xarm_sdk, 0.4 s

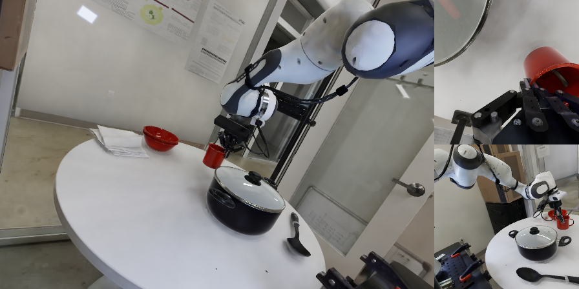R 771 -173 118, 14 -19 -97, 88 47 4, 5. Camera 142 458 369, 72 -65 -24, -53 -75 40
arm.set_servo_cartesian([771.4, -173.5, 118.0, 177.8, 13.9, 117.6])
arm.set_gripper_position(49)

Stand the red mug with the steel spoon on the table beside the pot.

arm.set_servo_cartesian([773.9, -175.9, 126.7, 178.0, 14.7, 118.9])
arm.set_gripper_position(0)
